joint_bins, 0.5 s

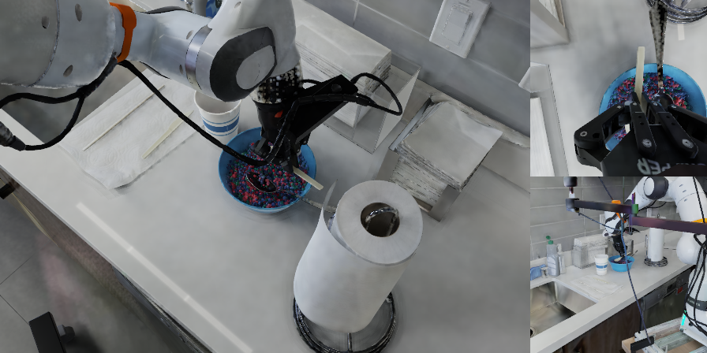R joints -3 38 7 -91 -26 129 -84, 703 -21 76, 5 -28 -96, -98 -22 2, 11. Camera 417 -410 825, 27 44 -85, 86 -51 1

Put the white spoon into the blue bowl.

128 128 128 127 129 129 128 0
